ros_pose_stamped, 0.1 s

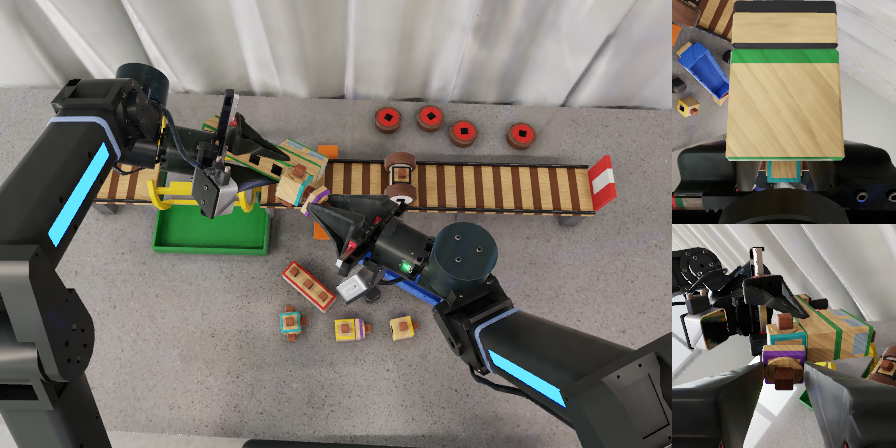R 374 23 279, 53 84 -9, 61 -46 -64, 30. L 433 81 266, -3 -93 -38, 53 -33 78, 31. Camera 150 3 845, 33 1 -94, -1 -100 -1
right_pose: {position: {x: 0.3742, y: 0.0233, z: 0.2792}, orientation: {x: -0.730, y: -0.111, z: -0.443, w: 0.509}}
right_gripper: {position: 0.0303}
left_pose: {position: {x: 0.4325, y: 0.0813, z: 0.2656}, orientation: {x: 0.800, y: 0.219, z: -0.164, w: 0.533}}
left_gripper: {position: 0.0313}

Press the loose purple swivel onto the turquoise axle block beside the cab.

right_pose: {position: {x: 0.3844, y: 0.0185, z: 0.2783}, orientation: {x: -0.734, y: -0.103, z: -0.447, w: 0.501}}
right_gripper: {position: 0.0000}
left_pose: {position: {x: 0.4293, y: 0.0802, z: 0.2647}, orientation: {x: 0.800, y: 0.220, z: -0.170, w: 0.532}}
left_gripper: {position: 0.0000}
